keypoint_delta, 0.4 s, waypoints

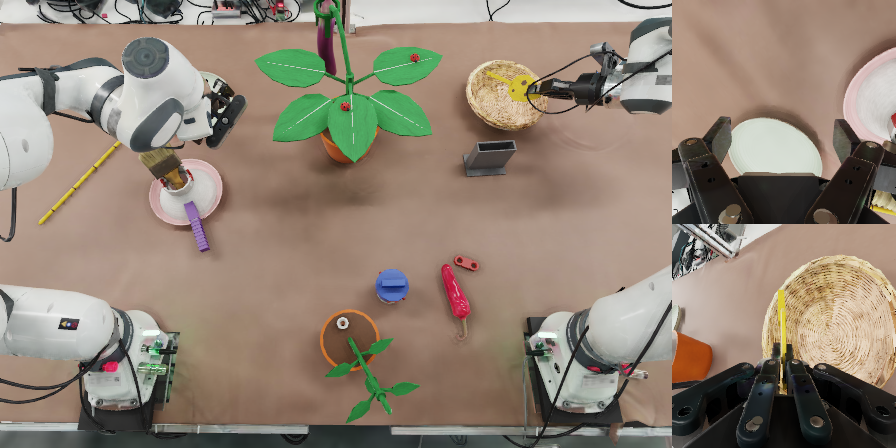R 513 906 709, -65 61 46, 75 63 22, 4. L -286 824 564, 3 95 31, -54 28 -79, 75. Camera 1053, -1 94 35, 100 1 0

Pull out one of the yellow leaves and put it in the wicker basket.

R505541499513504514507498511 L482530590583495453562499456
